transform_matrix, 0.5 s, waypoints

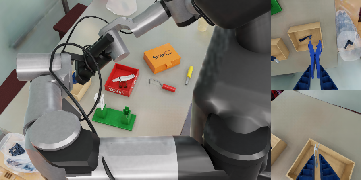R 575 -84 65, 60 34 -72, 50 -87 0, 8. L 514 104 184, 25 -6 -97, 20 98 -1, 14. Camera 85 414 937, 22 -53 -82, -92 -38 0
right matrix: 0.625 0.496 0.604 0.575 0.359 -0.868 0.342 -0.084 0.694 0.003 -0.720 0.065; gripper: 0.008
left matrix: -0.948 0.198 0.251 0.514 0.189 0.980 -0.057 0.104 -0.258 -0.006 -0.966 0.184; gripper: 0.014

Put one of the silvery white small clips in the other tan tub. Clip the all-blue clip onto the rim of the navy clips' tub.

right matrix: 0.628 0.496 0.600 0.575 0.360 -0.868 0.341 -0.081 0.690 0.001 -0.723 0.041; gripper: 0.000
left matrix: -0.962 0.098 0.256 0.530 0.093 0.995 -0.031 0.115 -0.258 -0.006 -0.966 0.166; gripper: 0.013
